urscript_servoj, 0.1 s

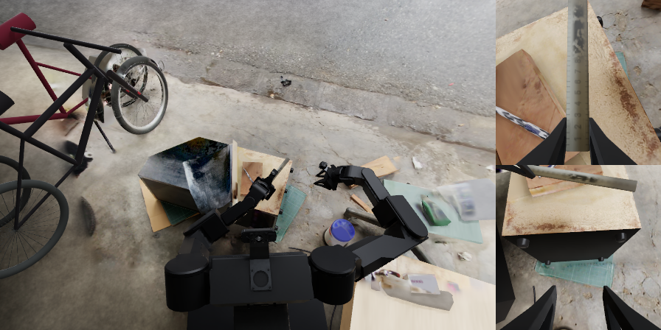R joints -49 61 56 -77 -61 54 33, 456 -315 144, 29 62 -73, 91 -42 1, 42. L joints 35 -4 -57 90 17 17 -70, 465 -80 95, 56 -31 -77, -64 -75 -17, 20. Camera -109 36 1225, 52 -2 -85, -5 -100 -1
servoj([-0.8478, 1.0682, 0.9841, -1.3379, -1.0642, 0.9373, 0.5736]) # right
rq_move(148) # right
servoj([0.6092, -0.0783, -1.0008, 1.5776, 0.3015, 0.2957, -1.2220]) # left
rq_move(205) # left

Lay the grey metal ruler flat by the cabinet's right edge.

servoj([-0.8517, 1.0667, 0.9913, -1.3255, -1.0617, 0.9380, 0.5769]) # right
rq_move(144) # right
servoj([0.5650, 0.0342, -1.0001, 1.5636, 0.2159, 0.4581, -1.3087]) # left
rq_move(255) # left
